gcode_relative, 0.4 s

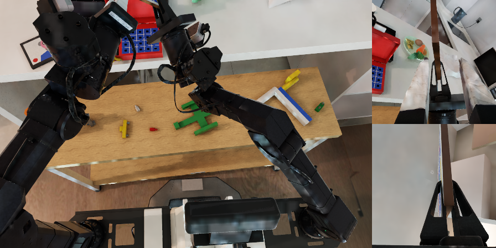R 469 87 294, 80 34 49, 14 69 -71, 8. L 400 155 355, 98 -22 -4, -14 -74 66, 32. Camera 6 55 705, 38 -3 -93, -6 -100 0

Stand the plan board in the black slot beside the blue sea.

T1 G91 G1 X0.4 Y-0.6 Z-0.6 A0.0 B0.0 C0.0 S0.0
T2 G91 G1 X6.8 Y2.1 Z9.6 A-2.1 B-0.1 C0.2 S32.3
